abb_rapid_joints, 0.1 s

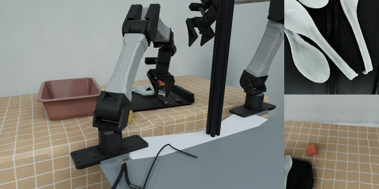R joints 0 72 72 -42 -1 1, 334 -293 237, 74 2 -67, 1 -100 -2, 74. L joints -53 133 111 -58 -11 -42, 284 -64 30, 26 -2 -96, -17 -99 -3, 45. Camera -502 490 330, 83 -48 -30, -50 -87 0
T_ROB_R: MoveAbsJ [0.1,71.8,72.1,-42.2,-1.0,0.6], vmax, fine, tool0;
T_ROB_R: g_MoveTo 73.8;
T_ROB_L: MoveAbsJ [-52.6,133.1,111.4,-58.3,-11.5,-41.6], vmax, fine, tool0;
T_ROB_L: g_MoveTo 45.2;

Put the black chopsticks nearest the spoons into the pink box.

T_ROB_L: MoveAbsJ [-52.2,133.4,109.2,-56.5,-9.5,-41.0], vmax, fine, tool0;
T_ROB_L: g_MoveTo 46.9;
